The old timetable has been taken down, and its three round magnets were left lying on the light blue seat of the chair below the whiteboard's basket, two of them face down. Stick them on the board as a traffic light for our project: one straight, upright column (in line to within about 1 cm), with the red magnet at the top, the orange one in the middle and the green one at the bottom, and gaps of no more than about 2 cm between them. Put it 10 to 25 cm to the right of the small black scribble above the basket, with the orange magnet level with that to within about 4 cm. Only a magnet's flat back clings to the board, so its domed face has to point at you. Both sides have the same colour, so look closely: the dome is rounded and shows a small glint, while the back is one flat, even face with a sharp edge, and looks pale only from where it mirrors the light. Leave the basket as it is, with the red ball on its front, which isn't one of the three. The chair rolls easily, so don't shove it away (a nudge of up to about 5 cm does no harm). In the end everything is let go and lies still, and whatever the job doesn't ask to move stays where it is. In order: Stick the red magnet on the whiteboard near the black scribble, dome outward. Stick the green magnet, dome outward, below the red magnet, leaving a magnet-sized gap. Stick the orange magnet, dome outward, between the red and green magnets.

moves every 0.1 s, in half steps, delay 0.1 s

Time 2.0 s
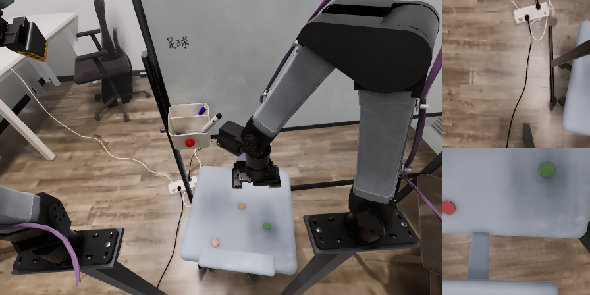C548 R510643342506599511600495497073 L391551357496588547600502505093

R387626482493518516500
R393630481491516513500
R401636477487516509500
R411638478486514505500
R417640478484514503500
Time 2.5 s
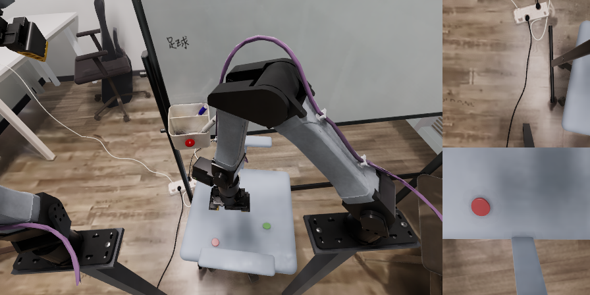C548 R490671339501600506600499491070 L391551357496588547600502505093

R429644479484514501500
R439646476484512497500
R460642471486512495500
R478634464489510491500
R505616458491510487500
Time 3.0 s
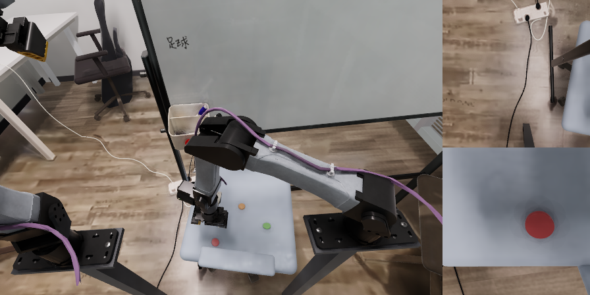C548 R472701339495600502599505486070 L391551357496588547600502505093

R521602457493508484500
R533576462493508482500
R536560466495508484500
R538536474495506484500
R537522480495506484500
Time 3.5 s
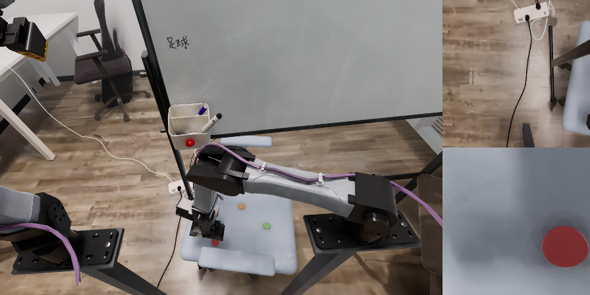C548 R469717335495600501599505484070 L391551357496588547600502505093

R535514484497504484500
R535512484497504484500
R539512483495502484500
R539514483495502484500
R537512484497502486500
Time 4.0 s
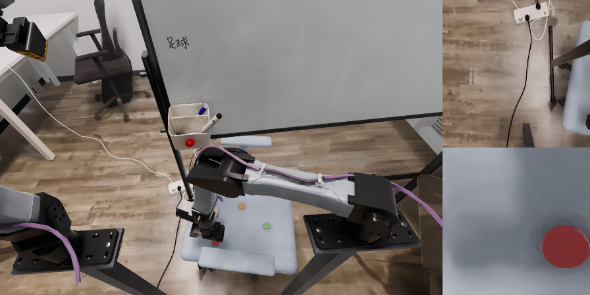C548 R470718334496600501598504483070 L391551357496588547600502505093

R531510488497502488500
R520504493499502492500
R512500499
R504500502
hold
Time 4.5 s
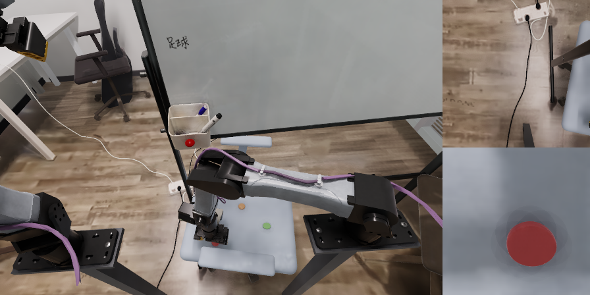C548 R474720332502600499598498482070 L391551357496588547600502505093

hold
hold
R502506502500500500494
R504514502500500500494
R508530505
R507542509
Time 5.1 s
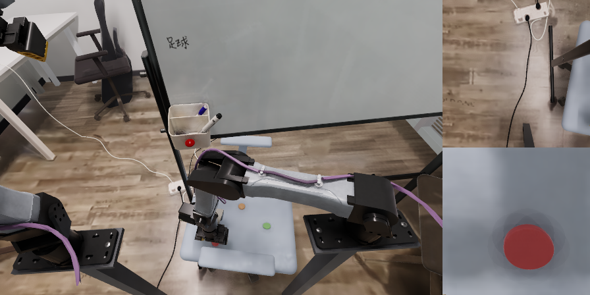C548 R474721332502600499598498482064 L391551357496588547600502505093

R505548508
R503546508
R499536508
R497526508
R497512510
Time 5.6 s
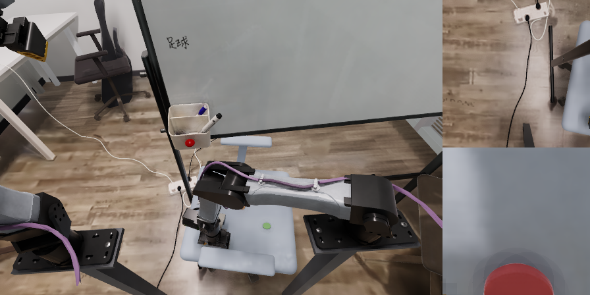C548 R476730332502600499598498482064 L391551357496588547600502505093

R497504510
R497502508
R497502508
R497502510
R497502510
R497502508
R497502508
R495502508
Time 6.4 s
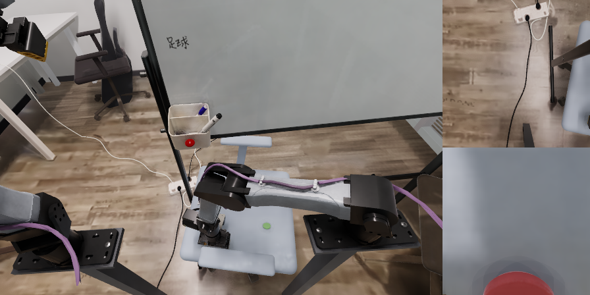C548 R476731332503600499598497482064 L391551357496588547600502505093

R497502508
R498502506
R498502506502500502460
R498502506504500502460
R508504501502500498473
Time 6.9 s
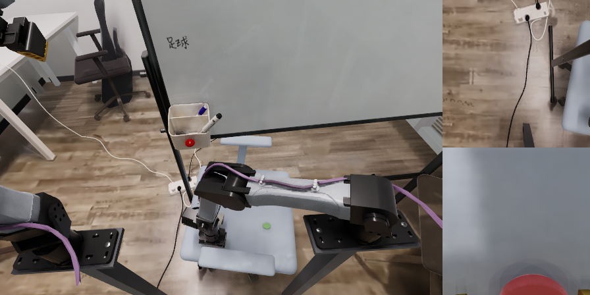C548 R474731333501600499598499482038 L391551357496588547600502505093

R509502493500498498490
R507502490500498498490
R507502490500498498490
R507502492
R508502495
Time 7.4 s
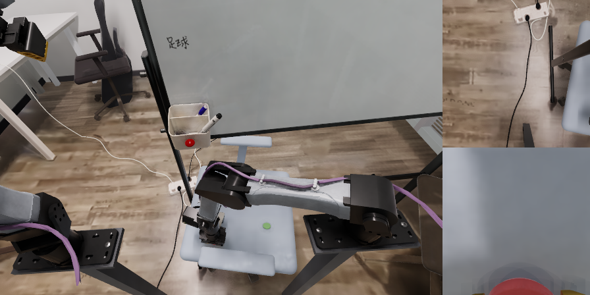C548 R475731334501600500598499482030 L391551357496588547600502505093

R508502495
R508500495
R508500495
R508500495
R508500495
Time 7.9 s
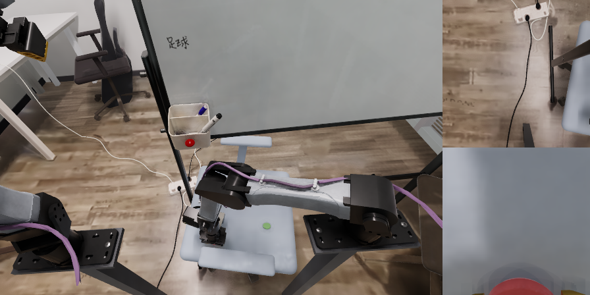C548 R475731334500600500598500482030 L391551357496588547600502505093

R508500495
R508480495498500496504 L508502499500504496500
R508460495 L518506495503506492500
R502422506500492504500 L537512490505512482500
R491390517499486514500 L553514488508518476500
R443346540508476533500 L569506485516524469500
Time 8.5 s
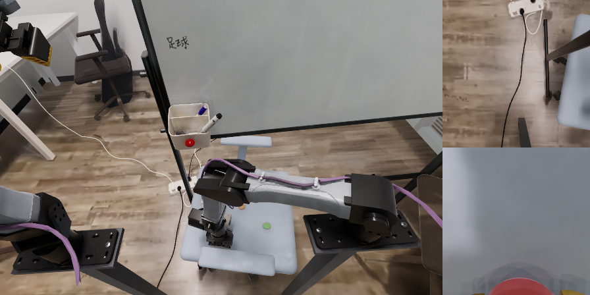C548 R486729330509600497598491483030 L393554356500590544600498504093

R393318565517468551500 L579500483520528465500
R375302566526460560500 L587500484523532461500
R382304556534454560500 L589500486523532459500
R403316544540452555500 L591502488523534457495
R415324538547452551500 L593500488525534456495
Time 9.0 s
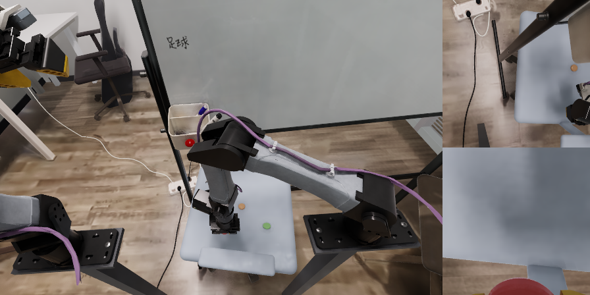C548 R485699333494600505600506502030 L405560351524585547597478492093

R420330533549452547500 L593498486525536456494
R414328528553452548500 L595494486525536456500
R406326532555452550500 L595492484527538456495
R410326532555452550500 L595492484527536456500
R416328532555452548500 L593492482527536456495
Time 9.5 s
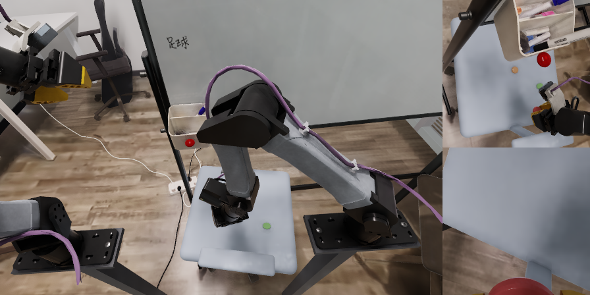C548 R486672333476594524593516533030 L421566348551573546586456475084

R420328531555452546500 L591488482527536454500
R422328529555452546500 L587486482525534454500
R424326525555452546500 L585484482523534451500
R428326525557452544500 L584482480521532451495
R430326523557452544500 L582482477521532451494
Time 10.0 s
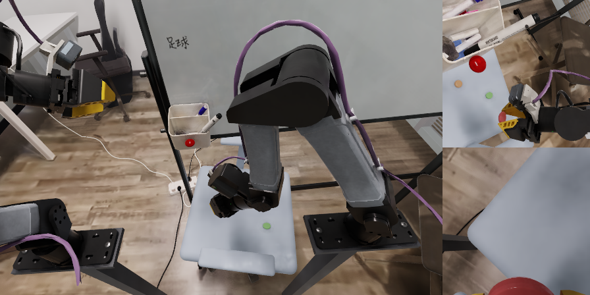C548 R484649334455581537577515561030 L436571345574555540567441456080

R434326524557450544500 L576478479521532453494
R438326522557450544500 L569474481521530455500
R443328518557450544500 L561470482519528457500
R443328514557448544500 L555470482519528461500
R447328509557446544500 L549468483518526465494
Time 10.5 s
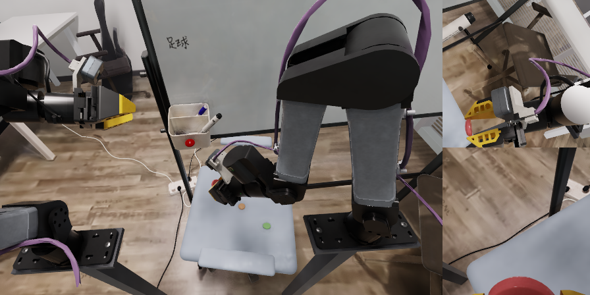C548 R483628336436563543557502582030 L449574341589534530545431444073

R452328505557444544500 L545468483518526467494
R456328501557444544500 L541468483516524471500
R460330495559442544500 L539468481516522473500
R467332490561442542500 L535468482516522475500
R471334486561440542500 L533472482514520477500
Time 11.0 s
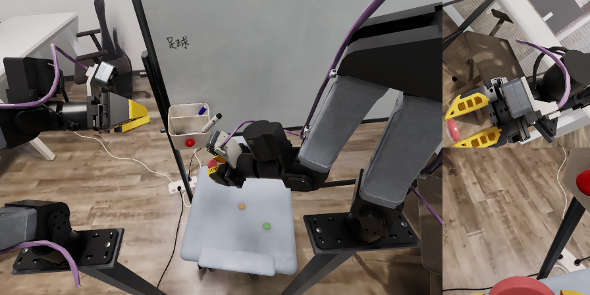C548 R482609339419544539535484592030 L457574339596519522529428437068

R475332480563440542500 L533472486513520479500
R481336479563440540500 L533476484511520481500
R484338473566440538500 L531476486511518483500
R488340471566440536500 L531476486511516485500
R486348471562442532500 L529476488511514485500
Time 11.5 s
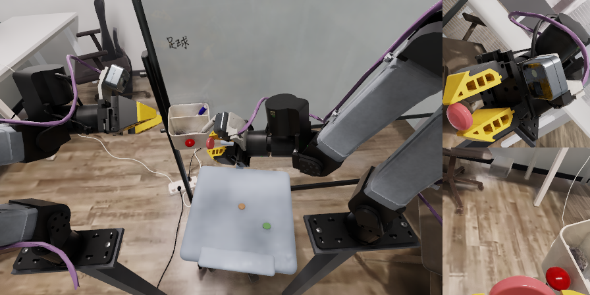C548 R483591339406522525515461591030 L464574338599509514516427433068

R488352473560444530500 L529480490511512487500
R492368471552450528500 L524482494511508489500
R496384470546454525500 L524480496511506491500
R498400468539462521500 L518482497509504491500
R500408470535468520500 L516486499507502492500
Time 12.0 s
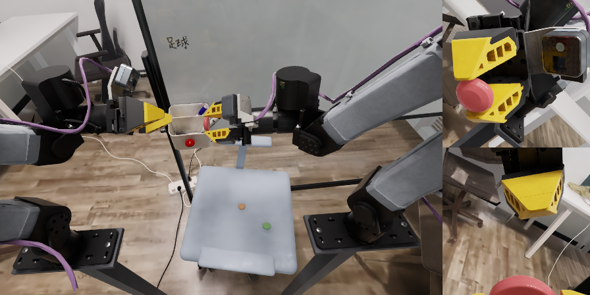C548 R483577339401509507501441581030 L469572336600503507507428431068

R500416474529474518500 L510490501506500494500
R499426478525480518500 L506490500506498496500
R497432482521484515500 L502492500
R497432484521486515500 L502494500
R499432486519486515500 L502494498
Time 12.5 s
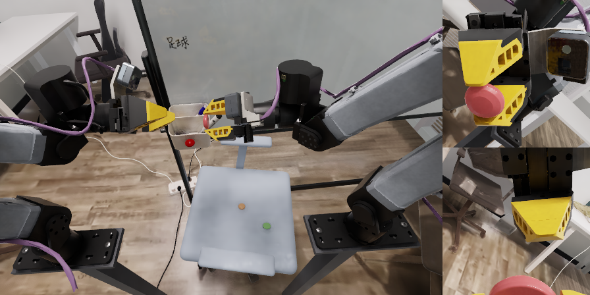C548 R483575337400507501496437577030 L470572336600501506505429429068

R499430486519488517500 L502494498
R499440488517490515500 L502494498
R501464490509492509500 L500494500
R500482496506496504500 L500496500
R500490500 L500496498
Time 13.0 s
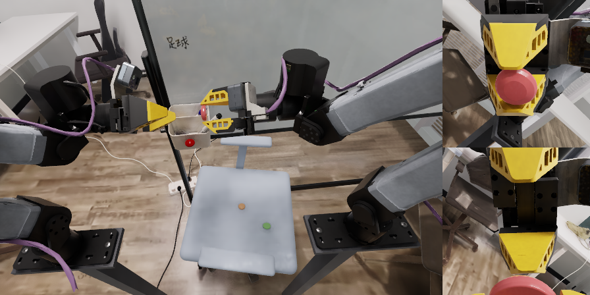C548 R483568335400501495496431572030 L471571336600501507505430429068

R500496502
R500496502
R500496502
R500496502
hold
